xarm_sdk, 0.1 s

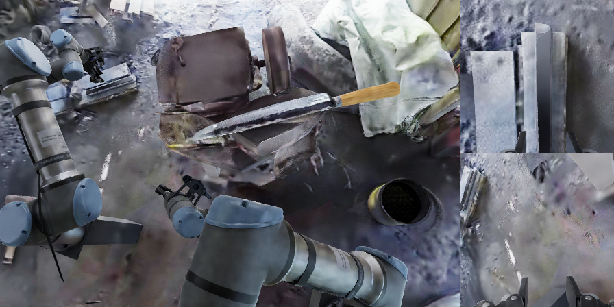R 207 173 360, 22 54 -81, -30 -75 -59, 42. L 649 785 124, 0 1 -100, -85 -53 0, 42. Camera 162 -217 1431, 21 21 -96, 30 -95 -14
right.set_servo_cartesian([206.6, 173.0, 360.0, -144.0, -0.3, -21.7])
right.set_gripper_position(406)
left.set_servo_cartesian([648.8, 784.6, 124.0, -179.8, 0.5, -58.1])
left.set_gripper_position(407)

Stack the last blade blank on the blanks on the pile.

finish()
